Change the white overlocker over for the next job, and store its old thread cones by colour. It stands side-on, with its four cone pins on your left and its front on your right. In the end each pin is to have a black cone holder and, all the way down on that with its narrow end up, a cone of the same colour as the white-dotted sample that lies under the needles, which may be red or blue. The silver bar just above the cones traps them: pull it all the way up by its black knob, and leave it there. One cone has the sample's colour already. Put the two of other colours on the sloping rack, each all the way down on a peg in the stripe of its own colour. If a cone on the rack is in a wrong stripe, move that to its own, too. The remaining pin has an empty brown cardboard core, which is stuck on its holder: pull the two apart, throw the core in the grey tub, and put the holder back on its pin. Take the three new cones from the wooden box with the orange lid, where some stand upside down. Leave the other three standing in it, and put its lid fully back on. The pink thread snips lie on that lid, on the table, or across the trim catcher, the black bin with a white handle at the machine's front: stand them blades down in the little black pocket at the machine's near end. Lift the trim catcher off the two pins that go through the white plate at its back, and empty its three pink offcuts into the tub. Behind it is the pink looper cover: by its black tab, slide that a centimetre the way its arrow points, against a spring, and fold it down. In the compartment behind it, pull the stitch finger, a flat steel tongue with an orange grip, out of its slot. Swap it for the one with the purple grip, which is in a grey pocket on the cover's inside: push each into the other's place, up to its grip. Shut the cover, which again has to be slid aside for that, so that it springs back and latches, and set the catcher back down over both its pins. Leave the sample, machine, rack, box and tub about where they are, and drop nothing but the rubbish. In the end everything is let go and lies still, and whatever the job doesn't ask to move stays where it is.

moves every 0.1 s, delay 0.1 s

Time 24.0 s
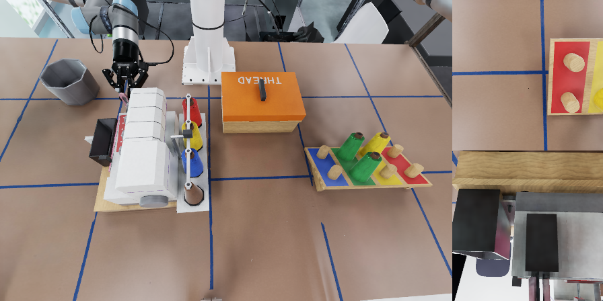C566 R427621348507531405600503508021 L704613337499600497400499497088

R501467501
R501468501
R500476501
R500484501
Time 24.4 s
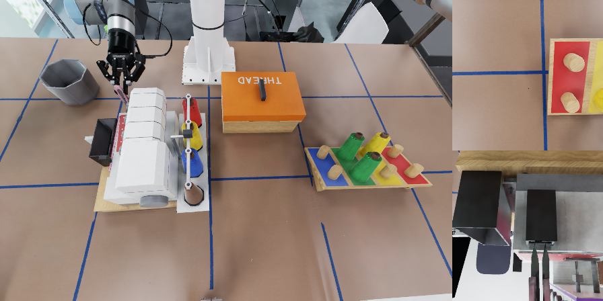C566 R427613348507531405600503508021 L704613337499600497400499497088

R500491501
R501496501
R501498500
hold
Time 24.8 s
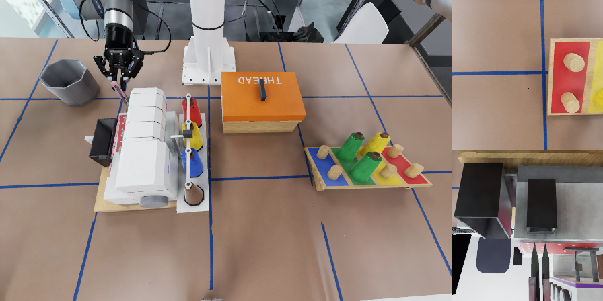C566 R427611348507531405600503508021 L704613337499600497400499497088

hold
hold
hold
R501506500499500501490
R501512500498500502490
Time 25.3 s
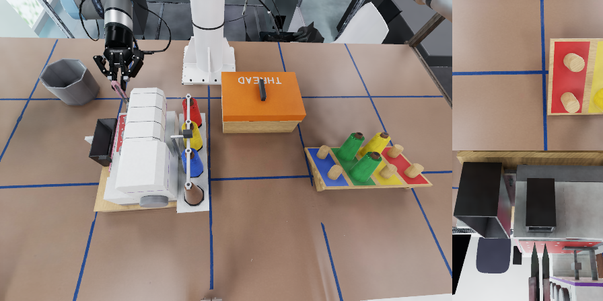C566 R427610348507531405600503508021 L704613337499600497400499497088

R500517500
R500520500
R500523500
R500525500
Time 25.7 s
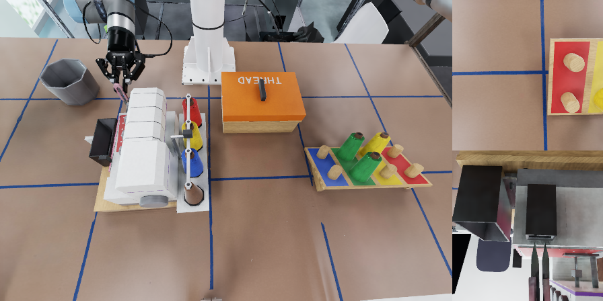C566 R427613348506530405600504508021 L704613337499600497400499497088

R500527500
R500529500
R499531500
R499532500
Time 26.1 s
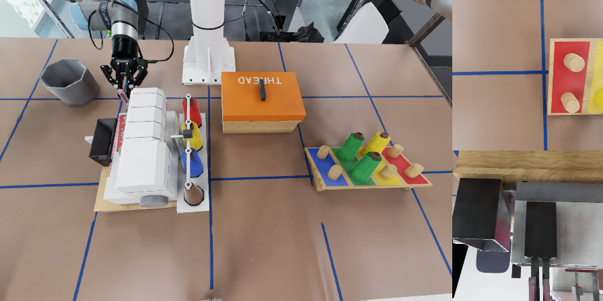C566 R428619348506530405600505508021 L704613337499600497400499497088

R499525500
R499518500
R499511500
R499510501
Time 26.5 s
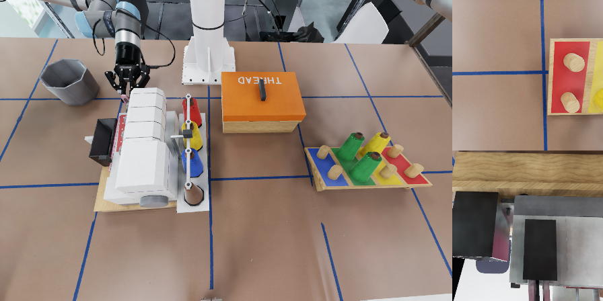C566 R428624348507529404600504508021 L704613337499600497400499497088

R499509502
R498509502
R498509502
R498509502
R498509502
R498509502
R499509502
R498509502
R498509502
R498501502
R498492502
R498484502
R499476501
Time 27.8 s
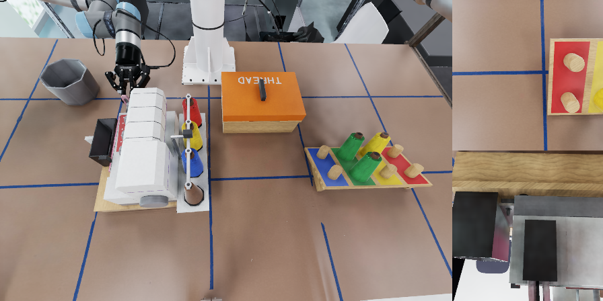C566 R428624348506529405600504508021 L704613337499600497400499497088

R499469500
R499467500
R499468500
R499469500
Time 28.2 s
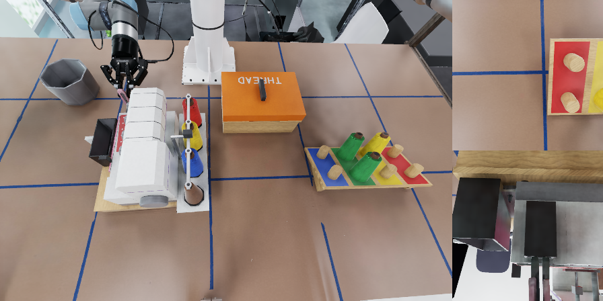C566 R428617348506530405600505508021 L704613337499600497400499497088

R499477500
R499485500
R499492500
R499497500
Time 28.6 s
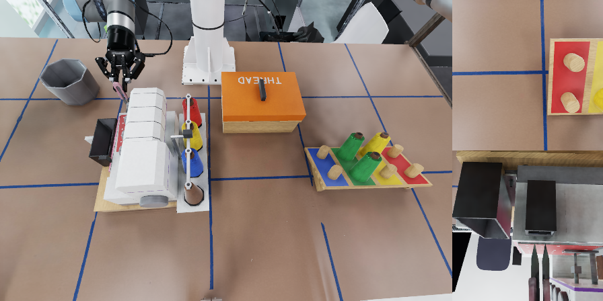C566 R428611348506530405600505508021 L704613337499600497400499497088

hold
hold
hold
hold
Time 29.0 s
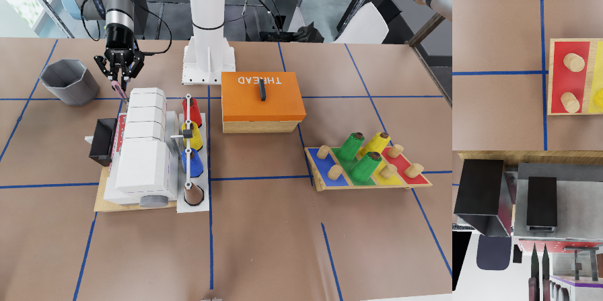C566 R427610348506530405600505508021 L704613337499600497400499497088

hold
R500507500499500500490
R500512500498500500490
R501517500
R501519500
R501521500
R501523500
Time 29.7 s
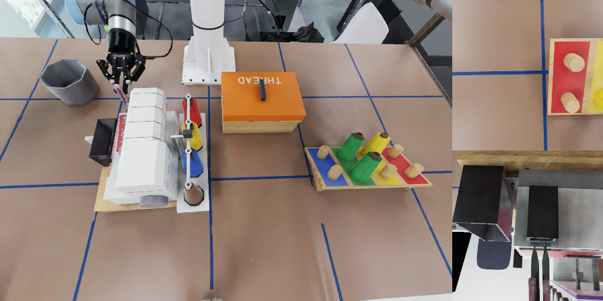C566 R427614348506529404600505508021 L704613337499600497400499497088

R501525500
R501527500
R501529500
R501531500
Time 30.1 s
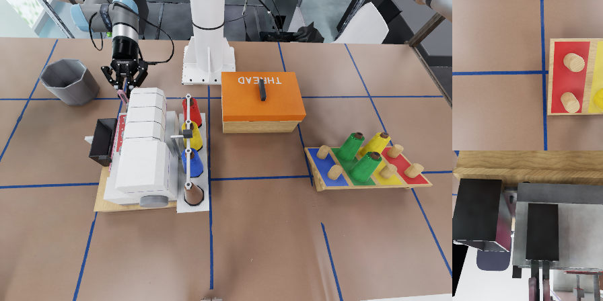C566 R427620348506528404600505508021 L704613337499600497400499497088

R501524500
R501516500
R500511500
R500510501
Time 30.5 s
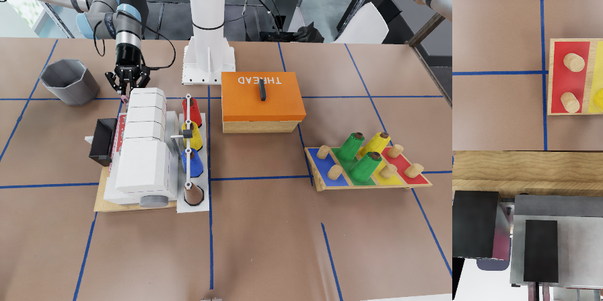C566 R428625348506527404600504508022 L704613337499600497400499497088

R500509502
R500509502
R500509502
R500509502
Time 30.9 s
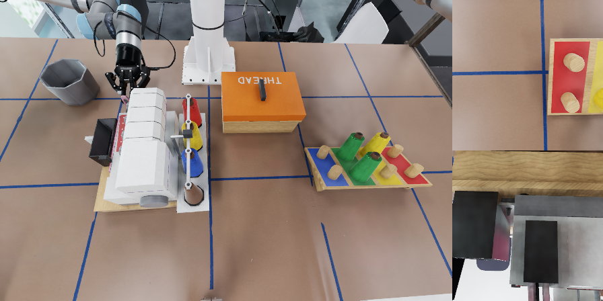C566 R428625347506527404600504508021 L704613337499600497400499497088

R500509502
R500509502
R500509502
R500509502
R500509502
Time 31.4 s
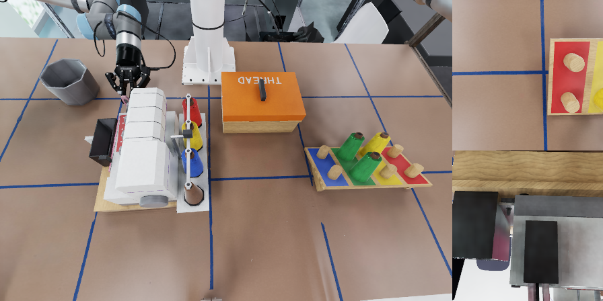C566 R428625347506527404600504508021 L704613337499600497400499497088

R500509502
R500500502
R500492502
R500484502
R500475502
R500468501
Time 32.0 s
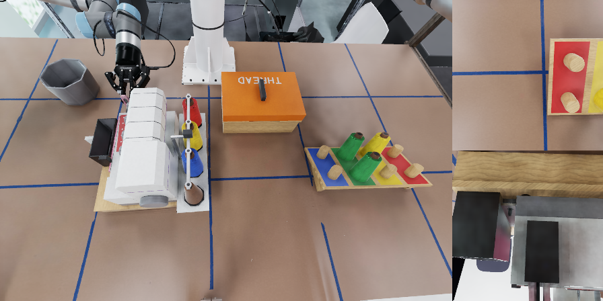C566 R427624348506528404600505508021 L704613337499600497400499497088

R500466500
R500466500
R500467500
R500475500
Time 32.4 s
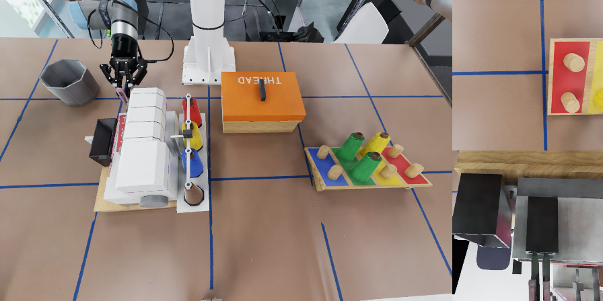C566 R427616348506528404600505508021 L704613337499600497400499497088

R501483500
R501490500
R501494500
R500496500
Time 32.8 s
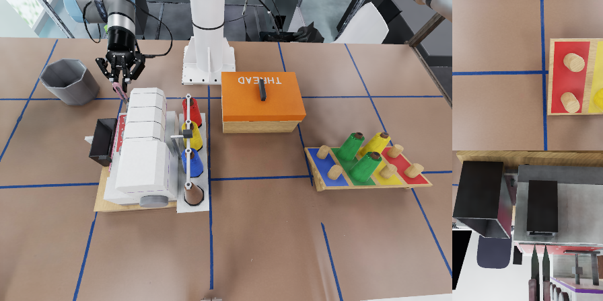C566 R427612348506528404600505508021 L704613337499600497400499497088

R500498500
hold
hold
hold
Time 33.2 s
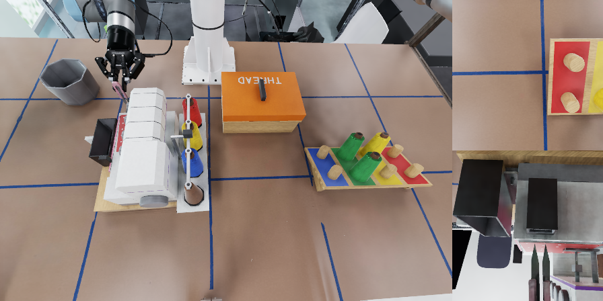C566 R427611348506528404600505508021 L704613337499600497400499497088

hold
R500502498498500500490
R501505495497500499490
R501505495497500499490
R501505495
R500508496
R500512498
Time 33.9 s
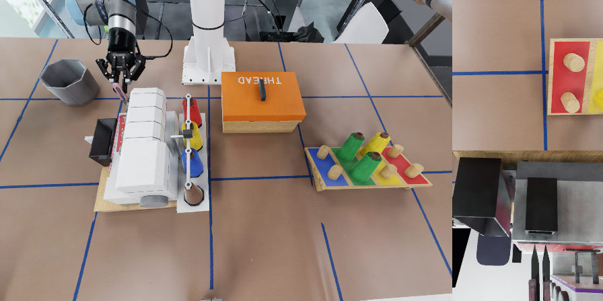C566 R428612347507526404600505508021 L704613337499600497400499497088

R500517498
R500520499
R500522499
R500524499
